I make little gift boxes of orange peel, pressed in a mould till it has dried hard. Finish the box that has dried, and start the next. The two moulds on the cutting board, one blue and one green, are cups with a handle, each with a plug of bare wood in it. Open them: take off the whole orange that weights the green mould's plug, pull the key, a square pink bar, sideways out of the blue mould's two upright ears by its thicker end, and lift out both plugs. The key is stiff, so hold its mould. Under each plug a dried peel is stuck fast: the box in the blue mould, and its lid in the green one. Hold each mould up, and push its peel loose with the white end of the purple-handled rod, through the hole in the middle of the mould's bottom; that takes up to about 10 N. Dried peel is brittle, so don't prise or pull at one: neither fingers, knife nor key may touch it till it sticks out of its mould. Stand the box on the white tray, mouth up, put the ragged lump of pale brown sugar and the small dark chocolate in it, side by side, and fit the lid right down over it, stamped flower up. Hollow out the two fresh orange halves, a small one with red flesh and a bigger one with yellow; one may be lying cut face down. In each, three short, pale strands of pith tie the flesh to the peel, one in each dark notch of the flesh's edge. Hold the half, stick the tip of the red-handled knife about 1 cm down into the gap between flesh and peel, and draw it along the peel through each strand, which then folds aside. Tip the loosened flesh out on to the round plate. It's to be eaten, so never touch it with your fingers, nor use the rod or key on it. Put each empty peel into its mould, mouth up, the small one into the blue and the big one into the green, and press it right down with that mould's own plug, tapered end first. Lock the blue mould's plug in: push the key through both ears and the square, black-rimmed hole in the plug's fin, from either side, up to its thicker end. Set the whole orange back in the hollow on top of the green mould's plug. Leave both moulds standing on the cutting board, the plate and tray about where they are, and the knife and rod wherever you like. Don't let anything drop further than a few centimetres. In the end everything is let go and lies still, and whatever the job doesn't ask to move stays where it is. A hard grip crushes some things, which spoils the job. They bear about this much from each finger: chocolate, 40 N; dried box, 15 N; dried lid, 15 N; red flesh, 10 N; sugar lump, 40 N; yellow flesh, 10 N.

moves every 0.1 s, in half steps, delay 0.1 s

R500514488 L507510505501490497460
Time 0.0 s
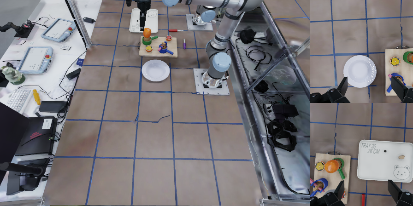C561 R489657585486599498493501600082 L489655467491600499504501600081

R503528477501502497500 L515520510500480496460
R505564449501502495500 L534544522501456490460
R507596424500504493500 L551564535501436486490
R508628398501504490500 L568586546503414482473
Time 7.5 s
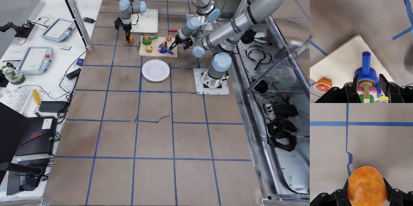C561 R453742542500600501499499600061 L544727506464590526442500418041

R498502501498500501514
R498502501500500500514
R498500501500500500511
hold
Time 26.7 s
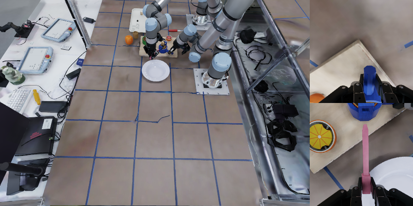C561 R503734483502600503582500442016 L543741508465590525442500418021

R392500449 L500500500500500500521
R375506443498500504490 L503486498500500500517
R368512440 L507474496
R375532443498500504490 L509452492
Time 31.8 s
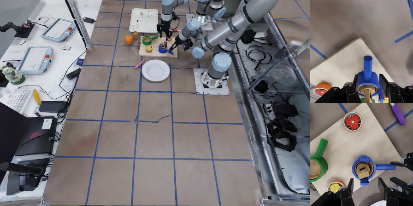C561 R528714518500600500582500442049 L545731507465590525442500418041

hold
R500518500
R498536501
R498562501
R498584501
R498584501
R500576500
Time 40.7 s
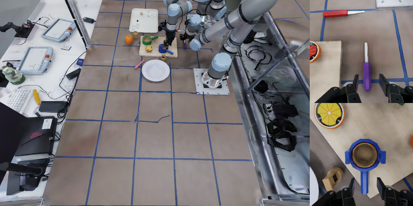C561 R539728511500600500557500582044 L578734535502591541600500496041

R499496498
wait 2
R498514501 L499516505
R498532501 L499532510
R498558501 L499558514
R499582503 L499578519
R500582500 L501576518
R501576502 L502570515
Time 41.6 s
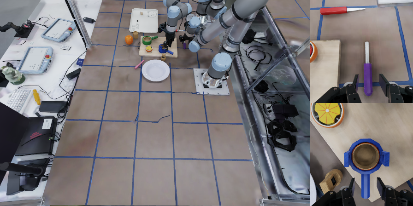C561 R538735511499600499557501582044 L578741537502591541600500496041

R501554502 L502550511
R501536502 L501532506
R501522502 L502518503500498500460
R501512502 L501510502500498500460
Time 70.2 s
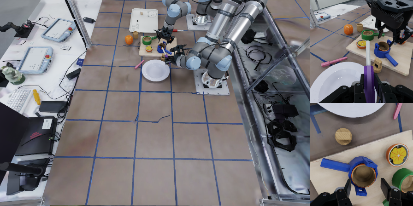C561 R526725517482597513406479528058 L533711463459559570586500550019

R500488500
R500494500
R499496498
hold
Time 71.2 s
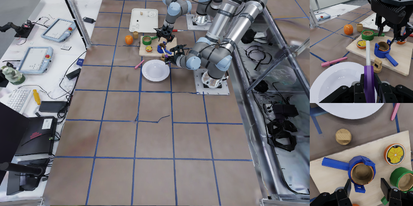C561 R526723517482597513407479529058 L533711463459559570586500550019

R497490502481536479514
R493484504474550471514
R493482504473550474500
R495482503475546477500
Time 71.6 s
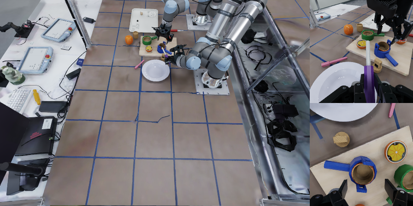C561 R525722517493599507411490544072 L533711463459559570586500550019

R497486502482534485500
R498490501488522491500
R498494501494512494500
R498496501496506498500
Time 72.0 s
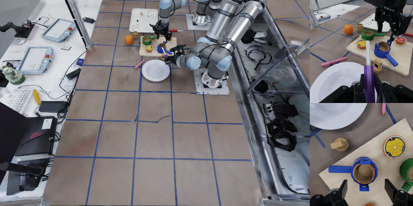C561 R525720518499600501417499556072 L533711463459559570586500550019

hold
hold
hold
hold
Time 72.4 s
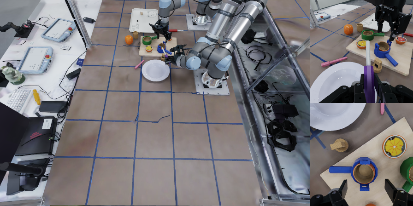C561 R525720518500600500418500557072 L533711463459559570586500550019

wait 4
R502506499504490500500
R503510498508478502500
R505520497516454507500
R507528496522434510500
R506534494527422514500
R506536494528416516500
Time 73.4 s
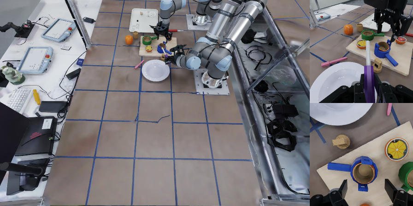C561 R526722517496600506408494539072 L533711463459559570586500550019

R505536493523424516500
R504536495521436516500
R502540499515454510500
R498546501509470508500
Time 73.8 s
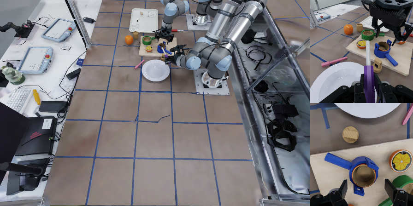C561 R526726517486598513402485509072 L533711463459559570586500550019

R496548505506482503500
R496548505504490502500
R496536505
R498526504
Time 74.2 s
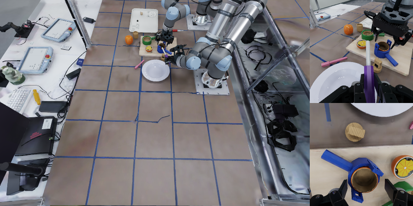C561 R525731517483598514401483502072 L533711463459559570586500550019

R498516501
R498510501
R500506500500500500485
R500504500500500500485
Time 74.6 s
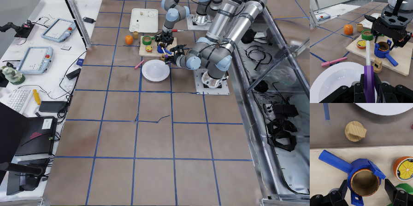C561 R525733517483598514402483501072 L533711463459559570586500550019

R500504500502500499485
hold
hold
hold
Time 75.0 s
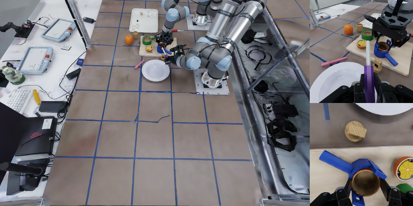C561 R525733517483598514401483501057 L533711463459559570586500550019

hold
hold
hold
hold
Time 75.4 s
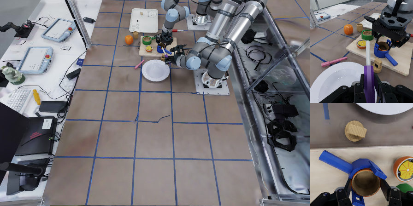C561 R525733517484598515401483501058 L533711463459559570586500550019

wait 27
R501480502
R501460502
R501446502
R500436500
R499448498
R499462498
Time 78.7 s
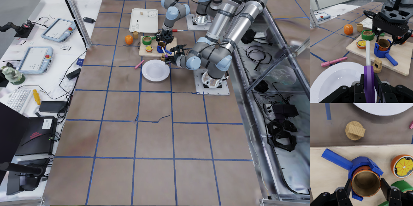C561 R525728518484598515401484501058 L533711463459559570586500550019

R499476498
R500486500
R500490500
R500494500
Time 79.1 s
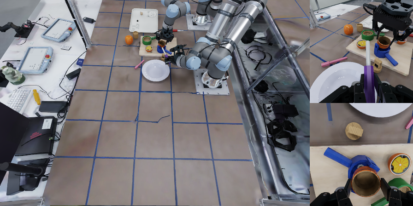C561 R525725518484598515401483501058 L533711463459559570586500550019

R500496500
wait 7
R499486503
R498470504
R493462520499500498500
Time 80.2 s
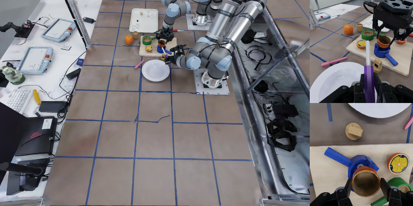C561 R525724518484598515401483501058 L533711463459559570586500550019

R485456534
R477466560495500496500
R468476581494500494500
R455488618493500492500
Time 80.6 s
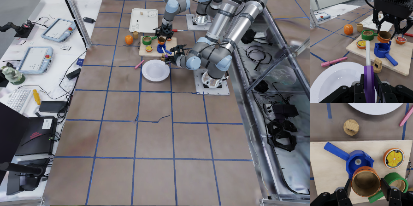C561 R523719523485598513401484501058 L533711463459559570586500550019

R442494647491498489500
R432498674491498489500
R426500691490498487500
R425502701489500485500
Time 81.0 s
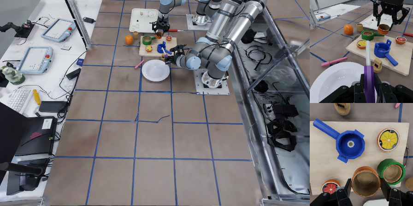C561 R516719541489599510401489501058 L533711463459559570586500550019

R423502706489500485500
R422504707487500486500
R423506709487500486500
R423518709487500486500
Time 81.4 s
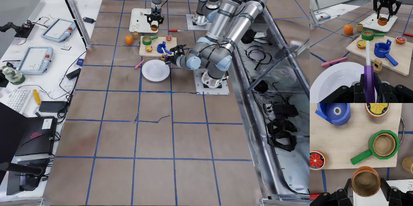C561 R506719565495600505400495501058 L533711463459559570586500550019

R422528707489500485500
R424546704489500485500
R425564701489500485500
R430576686489500485500
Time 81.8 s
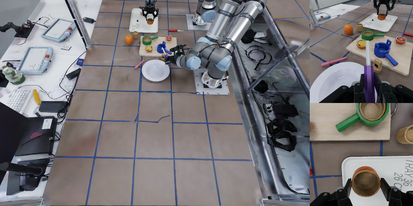C561 R497723590501600500400501502058 L533711463459559570586500550019

R435582672490500487500
R445576645491502489500
R453570622493502492500
R466566589494502494500
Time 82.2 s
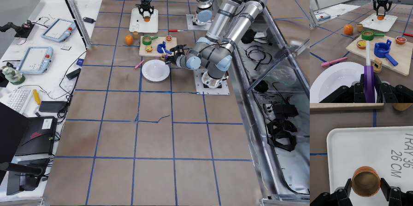C561 R489732610506600497400506502058 L533711463459559570586500550019

R476562562
R485558539
R491552521
R495538512
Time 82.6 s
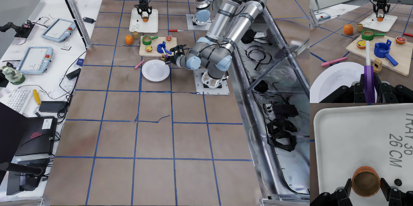C561 R486739617507600495400507502058 L533711463459559570586500550019

R499526505
R499516503499498498517
R501510502499498498517
R500506500499498498517
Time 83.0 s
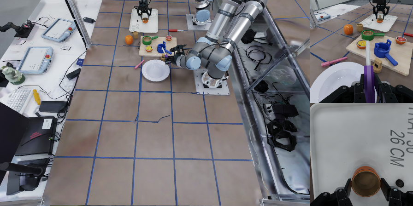C561 R486741618507600495400507502058 L533711463459559570586500550019

R500504500502500499517
hold
hold
hold
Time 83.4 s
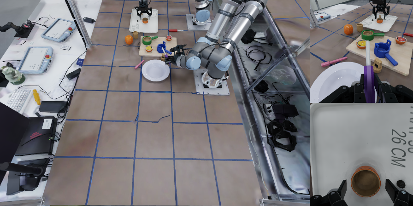C561 R486742618507600495400507502074 L533711463459559570586500550019

hold
hold
hold
hold
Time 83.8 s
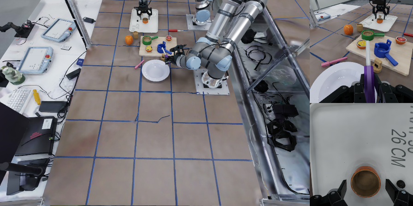C561 R486742618508600495400508502074 L533711463459559570586500550019

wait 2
R500482500
R500462500
R501442497500496500500
R499424494501492502500
R505432481505480501500
R510442469508468502500
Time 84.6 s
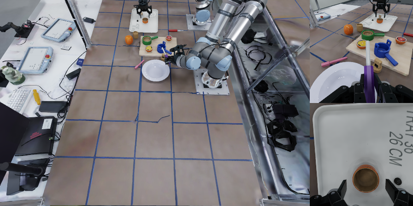C561 R486735617508600496400508500074 L533711463459559570586500550019

R518460448516448504500
R525474428520432507500
R534482406526412513466
R540488389530398515466
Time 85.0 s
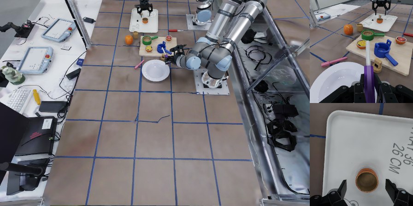C561 R488731610506600504403507478074 L533711463459559570586500550019

R543490378531388521466
R544492373530384524490
R545492367529380530479
R544492365525380532494
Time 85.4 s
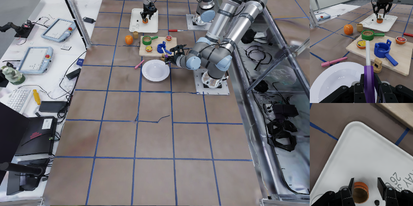C561 R493730596492598516423504437040 L533711463459559570586500550019

R546490364521380536500
R548490363518380538500
R547490362511380540500
R549490361507378540500
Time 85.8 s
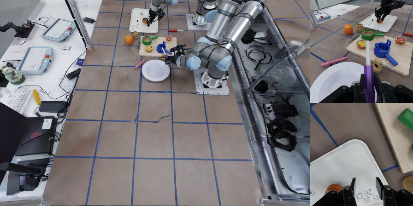C561 R498730579470594515463502407040 L533711463459559570586500550019

R549490361501380541500
R550490362498382540500
R545488374494392538500
R540490386491404533500
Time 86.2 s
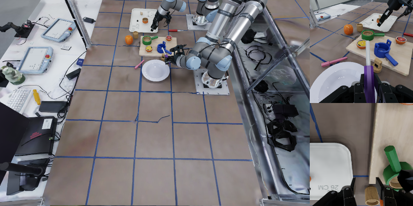C561 R504729563452588494512500401040 L533711463459559570586500550019

R534492411492424526500
R527494431492442518500
R519496457495462512500
R511498475498478508500
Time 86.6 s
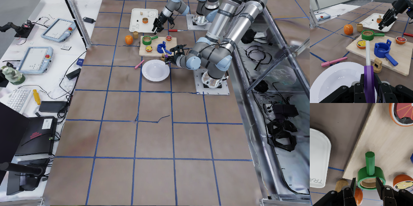C561 R508728552448582476541499409040 L533711463459559570586500550019

R506500487499488505500
R503500494499494503500
hold
hold
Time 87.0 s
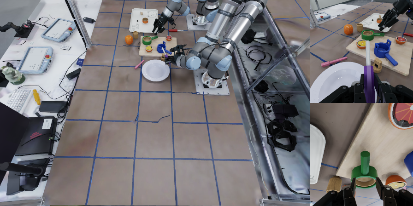C561 R508728550448581473546500411040 L533711463459559570586500550019

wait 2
R495516499
R491532496
R483556491
R477574488
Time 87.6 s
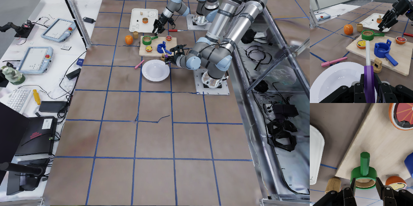C561 R508730550448581473546500411040 L533711463459559570586500550019

R476574486
R479568487
R483548491
R490530494
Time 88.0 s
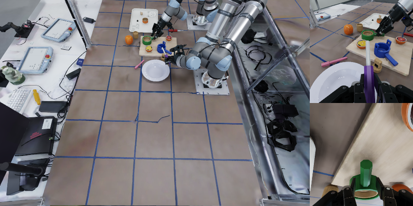C561 R505739548448581473546500411040 L533711463459559570586500550019

R494516497
R497508499
R499502498500500500460
R500500500500500500460
